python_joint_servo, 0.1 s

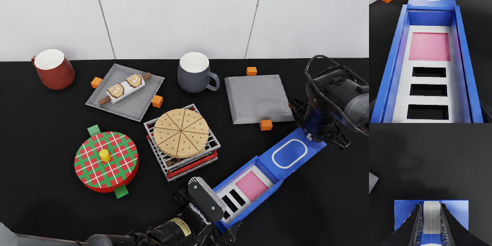R joints 3 103 -69 -20 53 68, 372 -339 58, 20 -27 -94, -80 -60 0, 14. L joints -75 109 -50 -48 -26 33, 199 -114 33, 51 -65 -56, -79 -62 0, 80. Camera 16 -37 628, 56 0 -83, 1 -100 0
right.servo_j([0.049, 1.792, -1.199, -0.350, 0.917, 1.194])
right.gripper.move(0.014)
left.servo_j([-1.301, 1.908, -0.865, -0.829, -0.454, 0.584])
left.gripper.move(0.080)

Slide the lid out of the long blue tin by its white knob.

right.servo_j([-0.048, 1.824, -1.249, -0.336, 0.895, 1.103])
right.gripper.move(0.000)
left.servo_j([-1.305, 1.907, -0.859, -0.838, -0.454, 0.587])
left.gripper.move(0.072)
